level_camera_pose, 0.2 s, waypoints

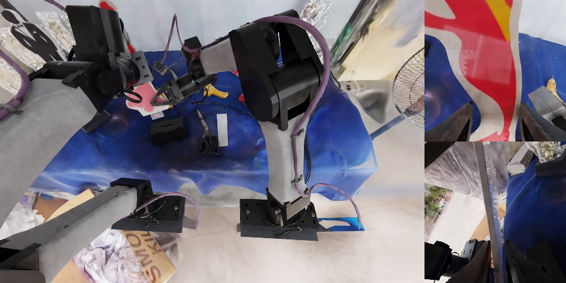R -187 377 352, -90 24 -37, -12 67 73, 13. L -220 294 395, -17 53 83, 96 -12 27, 43. Camera 552, -3 87 49, 100 4 0
R453594338410524463488567573013 L445573349483553583596488527043

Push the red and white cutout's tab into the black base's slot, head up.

R453592340409526467490562578012 L445573349483553583596488527038
